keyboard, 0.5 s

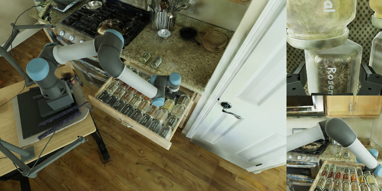R 225 1134 712, 9 99 15, -84 0 54, 62. Camera 1017, -1 84 53, 100 1 0

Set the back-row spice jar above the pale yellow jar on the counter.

> a17 r88 s9 x40
